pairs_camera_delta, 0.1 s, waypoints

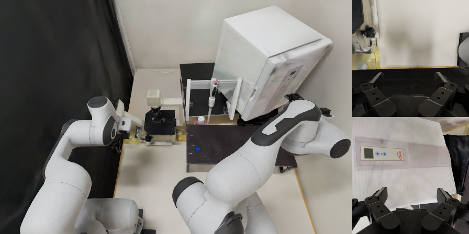R 489 -50 855, 1 -44 90, 4 90 44, 85. L -276 135 957, 2 58 81, -1 81 -58, 85. Camera 1177, -3 -55 -83

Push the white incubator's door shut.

R: position x=+0 y=-1 z=+0 rotation rx=-0.1 ry=+0.0 rz=+0.8 grip=-1
